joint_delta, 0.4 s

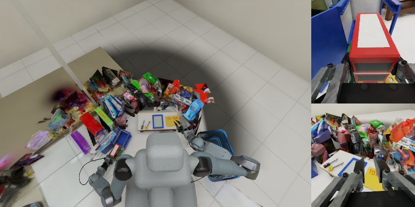R joints -79 17 -5 126 48 6 19, 403 -155 365, 80 47 -37, 50 -86 0, 20. L joints 93 -70 -66 -52 -17 -39 67, 197 446 84, 83 -39 -40, -43 -90 -1, 50. Camera -85 35 1647, 47 -1 -88, -3 -100 -1

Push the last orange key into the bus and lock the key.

R500500500500500500500501 L463489518490527517474459
